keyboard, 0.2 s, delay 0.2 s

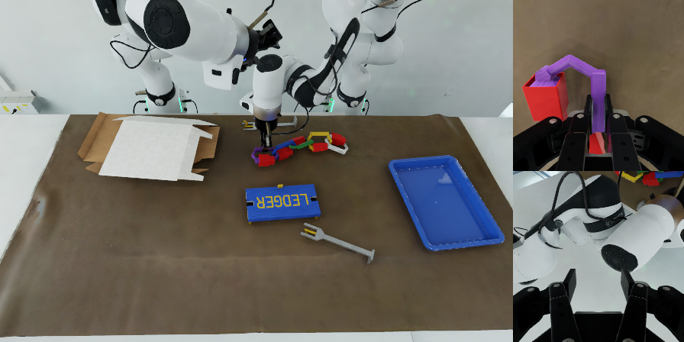R 33 422 643, 46 57 68, -72 69 -8, 56. L 48 833 693, 1 100 -3, -10 3 99, 14. Camera 876, 2 82 58, 100 -2 0

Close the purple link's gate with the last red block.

R> x1 L> x14
